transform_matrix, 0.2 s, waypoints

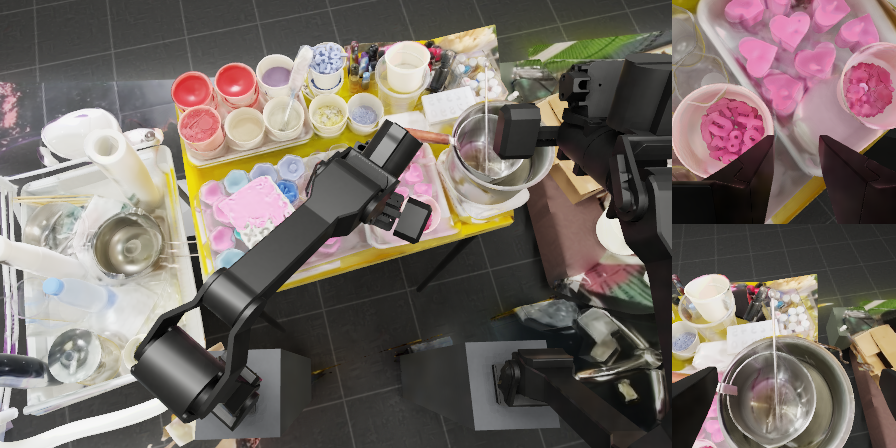R 346 -231 290, 76 0 -65, 0 -100 0, 86. L 291 -5 108, 29 -19 -94, -46 -88 4, 24. Camera 34 59 820, 30 0 -95, -3 -100 -1
right matrix: 0.650 0.003 0.760 0.346 0.001 -1.000 0.004 -0.231 0.760 -0.002 -0.650 0.290; gripper: 0.086
left matrix: 0.838 -0.464 0.287 0.291 -0.423 -0.885 -0.195 -0.005 0.344 0.042 -0.938 0.108; gripper: 0.024

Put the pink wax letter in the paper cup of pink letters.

right matrix: 0.651 0.001 0.759 0.346 0.000 -1.000 0.002 -0.231 0.759 -0.001 -0.651 0.291
left matrix: 0.965 -0.206 0.164 0.292 -0.193 -0.977 -0.089 0.065 0.179 0.054 -0.982 0.111
